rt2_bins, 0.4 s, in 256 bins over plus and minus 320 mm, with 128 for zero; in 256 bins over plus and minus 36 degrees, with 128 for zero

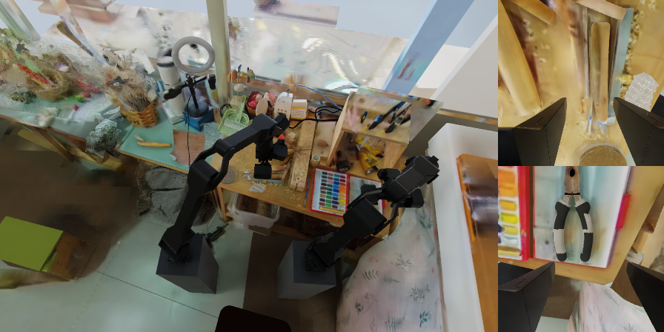R 187 -455 171, 0 1 -100, -2 -100 -1, 69. L 337 -41 139, 0 -2 -100, -100 1 0, 44. Camera -196 -16 1039, 50 3 -86, 6 -100 0

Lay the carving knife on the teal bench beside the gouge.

0 128 128 128 128 128 128 50 123 124 128 130 128 128 123
